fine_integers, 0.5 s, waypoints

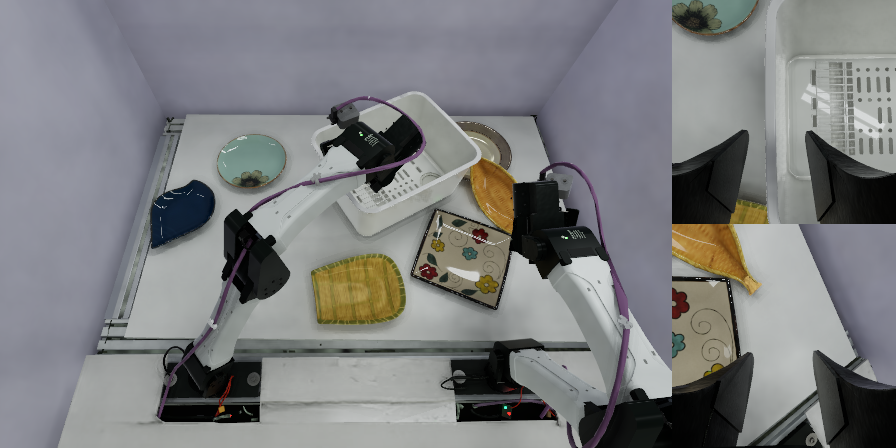R 233 -387 175, 50 -60 -62, -46 -80 39, 51. L 402 27 208, 71 39 -59, 47 -88 -1, 50. Camera -115 46 863, 50 -1 -87, -1 -100 0
23344,-38674,17493,23820,-4121,8909,5064,40239,2706,20792,-25362,-6219,-12839,5018

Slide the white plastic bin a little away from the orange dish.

23352,-38649,17482,23837,-4118,8912,5096,41904,2455,19716,-25807,-6652,-13359,4980
